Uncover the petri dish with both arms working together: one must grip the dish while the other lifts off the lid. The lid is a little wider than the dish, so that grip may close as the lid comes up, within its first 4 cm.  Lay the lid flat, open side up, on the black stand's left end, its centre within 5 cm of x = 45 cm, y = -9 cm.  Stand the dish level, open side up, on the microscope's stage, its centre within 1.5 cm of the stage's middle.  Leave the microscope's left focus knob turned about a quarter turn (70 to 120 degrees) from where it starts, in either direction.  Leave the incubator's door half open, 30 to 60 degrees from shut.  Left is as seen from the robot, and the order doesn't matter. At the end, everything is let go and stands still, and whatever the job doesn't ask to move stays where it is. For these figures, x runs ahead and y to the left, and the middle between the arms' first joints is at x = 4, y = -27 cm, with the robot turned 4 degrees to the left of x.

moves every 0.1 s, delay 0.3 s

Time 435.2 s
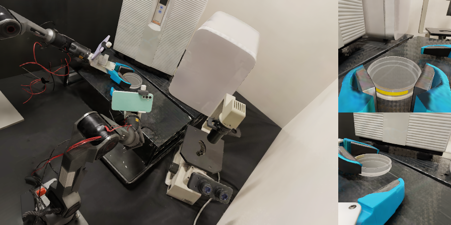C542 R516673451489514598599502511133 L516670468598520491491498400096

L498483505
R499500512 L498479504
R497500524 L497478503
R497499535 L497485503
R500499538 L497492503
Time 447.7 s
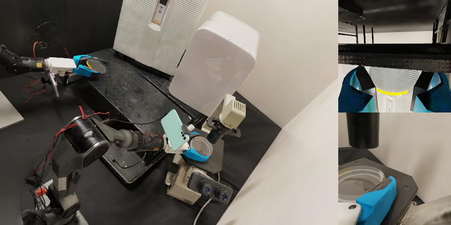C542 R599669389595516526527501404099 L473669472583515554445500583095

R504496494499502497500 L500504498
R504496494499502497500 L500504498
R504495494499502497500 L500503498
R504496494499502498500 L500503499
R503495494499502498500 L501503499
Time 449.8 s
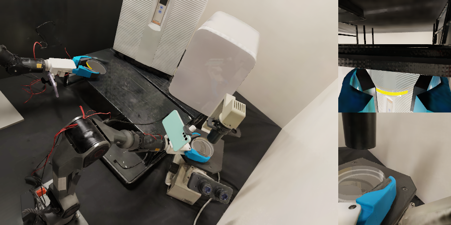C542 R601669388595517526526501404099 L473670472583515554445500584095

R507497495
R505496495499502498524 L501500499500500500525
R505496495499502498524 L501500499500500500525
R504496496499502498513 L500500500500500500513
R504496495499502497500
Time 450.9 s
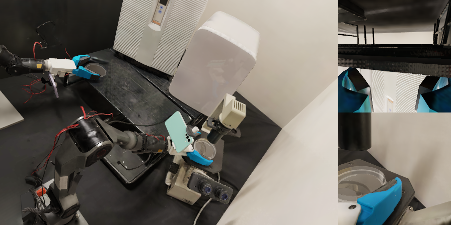C542 R603669387595516526526501403122 L473670472583515554445500584119

R478489486499502497500 L500461500501500500495
R478487485499502497500 L499461501500500500492
R476486485499503496500 L498459501500500500492
R473484484500503496500 L498453500500500500492
R482479485495501492495 L498451507501501499492
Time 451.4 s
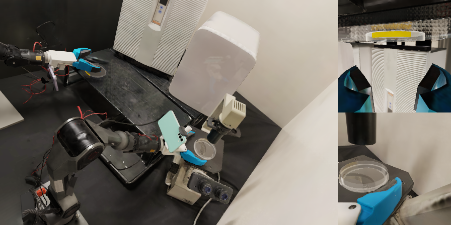C542 R594669385595518526527501404122 L473658472583516554445500584110

R492476485490499488495 L499452514501502498492
R499476487490498488493 L499463514501502498492
R501475489488497486492 L502473521502504498492
R501474490487497485492 L507480530502507497492
R500476491488497486492 L508484532502507496492
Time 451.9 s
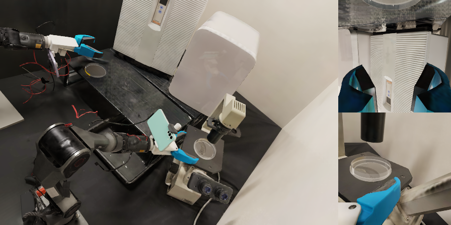C542 R586667383594516530531491405114 L473640476584513552447500585093

R499475491488497486492 L509486533502509496492
R498474491488497486492 L510487536502509495492
R498476492488497486492 L509488536502508495492
R495477493486496485492 L510490537503507496492
R493478493484495484492 L511490539503506496492
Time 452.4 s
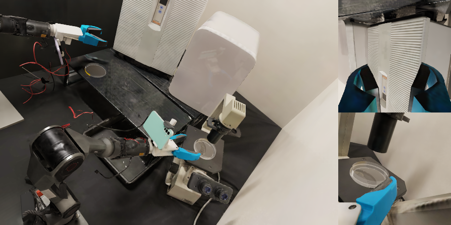C542 R585663382593510534536473411100 L477637488590509543456501590079

R491478494482494482492 L513491536503504498492
R490478495481494482492 L513492533503502499492
R488480496480494482492 L512493530502500499493
R488480497481494482492 L511493529
R487484497481494482492 L507493519
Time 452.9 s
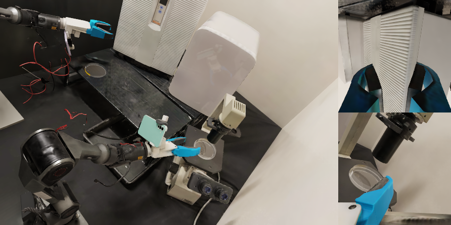C542 R581659381590504543538446425083 L483637504593505535464502593063

R486487498480494482492 L504493510
R486489498480494482492 L501493505
R486489499480494482492 L501493503
R486492499480494483493 L501494503
R486494499480494484500 L501494503
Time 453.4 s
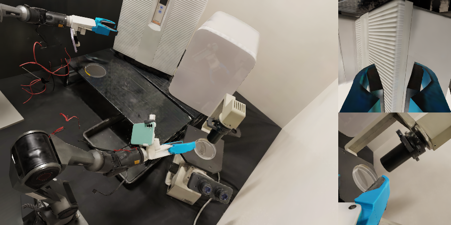C542 R576660381586502551533421448068 L485637510593505535465503593060

R487499498480495485500 L501494503
R488503498479495485500 L501494503
R489508498478495486500 L501494503
R490511497478494487500 L500495503
R491515496478494488500 L500497504
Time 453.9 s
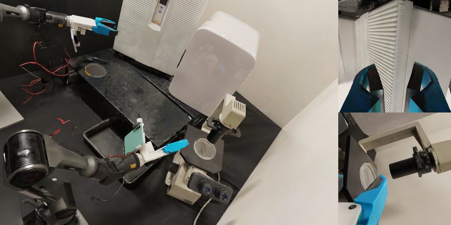C542 R572664380582506557523406476063 L485636510594504535465502594060

R492518495478494490500 L499499503
R493523493477494491500 L499499503
R495527491477494493500 L499500503
R496531489477495495500 L499500503
R497532489480495497500 L499500503
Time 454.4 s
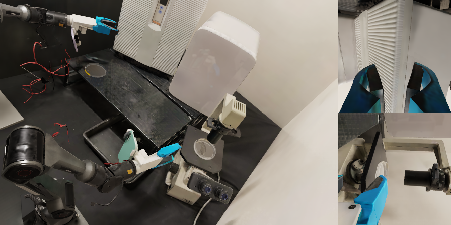C542 R569674376578517560515402509063 L485635510593504535465502594060

R498527491484496498500 L499500503
R499521492488496498500 L499499502
R499516494490497498500 L499499502
R499513495492497499500
R499509496494497499500
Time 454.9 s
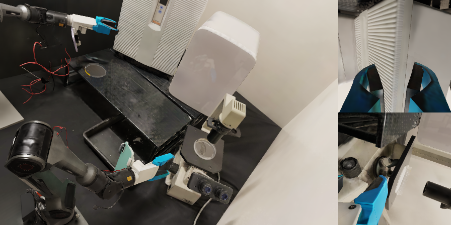C542 R568686371576531557513406533063 L485635510593504536464502593060

R499507497496498499500
R500504499497498498500
R500503499497498498500
R500503499497498498500
R500504499497498498500
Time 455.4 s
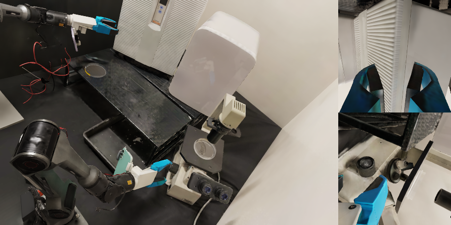C542 R568692368574537555514410542063 L485635510593504536464502593060

R500502500498498498500
hold
R499497503
R499496504
R499496504
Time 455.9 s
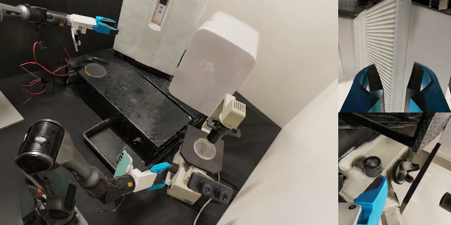C542 R568695367574540554515412545063 L485635510593504536464502593060

R499496504
R499496504
R499496504
R500495504
R500495504
R500495503
R500495503
R500494504
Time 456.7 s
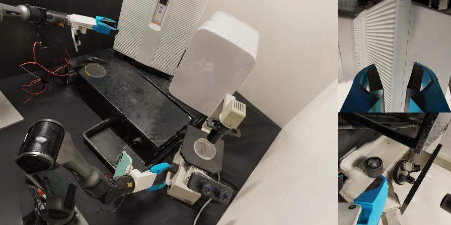C542 R568695367574541554514412546063 L485635510593504536464502593060

R500494504
R500494504
R500493504
R500493505501498498500
R500493505501498498500
R500493504
R501492503502499498500
R502492503502500498500
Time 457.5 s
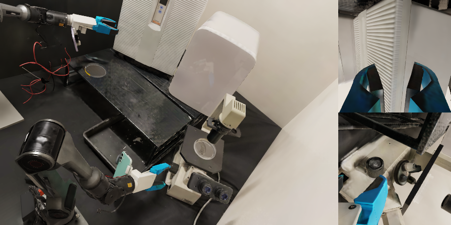C542 R568696367573541554514413547063 L485635510593504536464502593060

R502492503502500498500
R502492503502499498500
R502492503502499498500
R501492504502499498500
R502491504502499497500
